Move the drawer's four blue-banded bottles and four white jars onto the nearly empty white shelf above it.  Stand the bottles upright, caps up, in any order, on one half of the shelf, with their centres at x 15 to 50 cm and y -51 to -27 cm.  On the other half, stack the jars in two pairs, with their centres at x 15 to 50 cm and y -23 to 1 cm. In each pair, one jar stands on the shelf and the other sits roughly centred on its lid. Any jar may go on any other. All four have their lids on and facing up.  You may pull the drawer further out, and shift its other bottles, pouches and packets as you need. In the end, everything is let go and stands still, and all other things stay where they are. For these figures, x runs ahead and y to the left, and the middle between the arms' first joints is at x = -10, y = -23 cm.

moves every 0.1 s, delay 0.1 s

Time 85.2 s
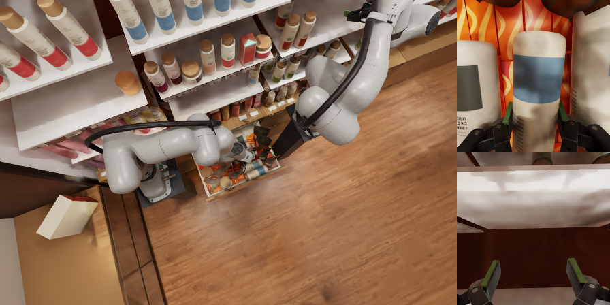C575 R637682464467553578408501461091e580655322 L522863334513599505538500408058e472701318

L500500500500500500460
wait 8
L500491500
L500482500
L500472500
L499461500
L498452498
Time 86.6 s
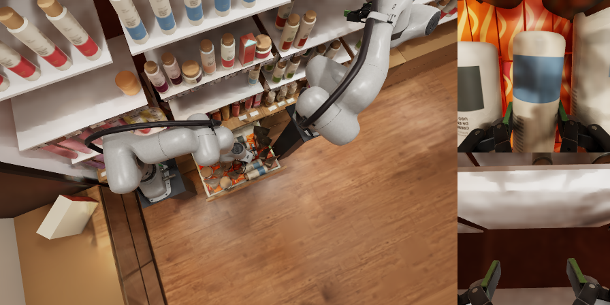C575 R637682464467553578408501461091e580655322 L523862334513599506538500408058e472700318

L496446497
L492439495498502501490
L488434494496503502490
L484421491495505505490
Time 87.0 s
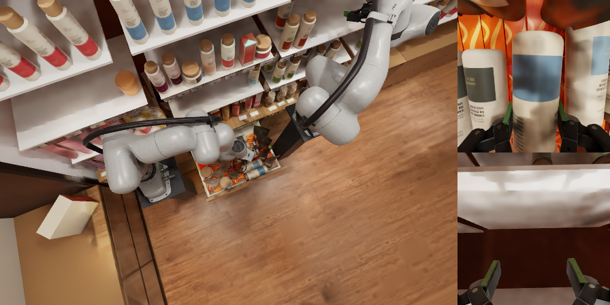C575 R637682464467553578408501461091e580655322 L524853335514599506537500407058e472691319

L481410486494507508490
L483424485495507508490
L484418484496511509490
L484415482497514511490
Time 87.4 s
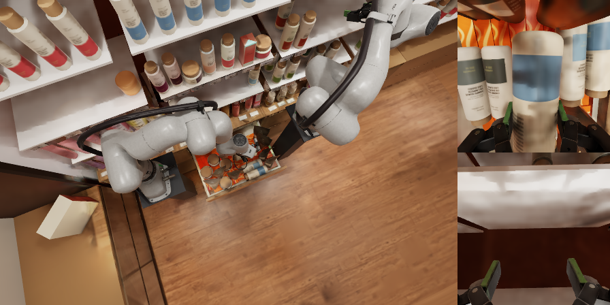C575 R637682464467553578408501461091e580655322 L522836335509600501534498406058e468674323

L485433483497512509490
L488429488498516510490
L489426494499520512490
L491427498499524514490
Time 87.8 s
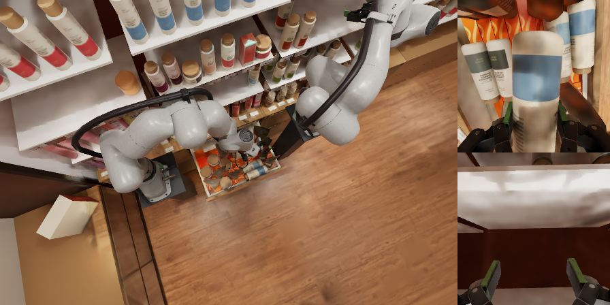C575 R637682464467553578408501461091e580655322 L520819332499600499523500403058e462659324

L495428502500525514490
L499435505501526514490
L503444505501527514490
L505452505502527514490
